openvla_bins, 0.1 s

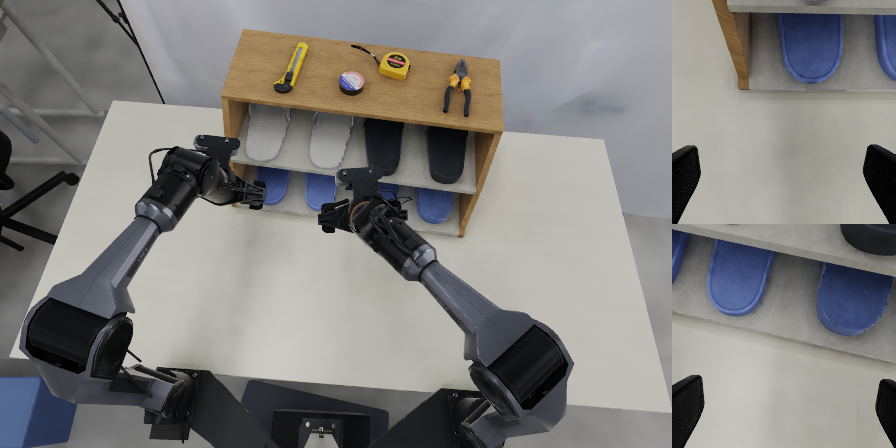R 44 -19 793, -6 -8 100, 100 -5 5, 99. L -210 -61 801, 2 8 100, 99 14 -3, 98. Camera 893, 3 -42 -91

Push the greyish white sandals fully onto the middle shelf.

done
